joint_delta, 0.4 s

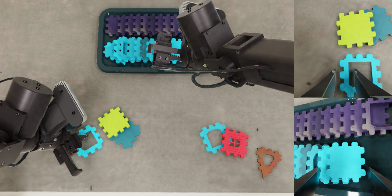R joints 36 105 58 -6 3 40, 364 -51 27, 49 29 -82, 0 -94 -33, 64. L joints -29 68 21 -12 13 26, 196 144 12, 29 -43 -85, -85 -53 -3, 23. Camera -9 12 701, 37 0 -93, 0 -100 0

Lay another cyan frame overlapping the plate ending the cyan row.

R503431492430501504501 L499498500487494502477
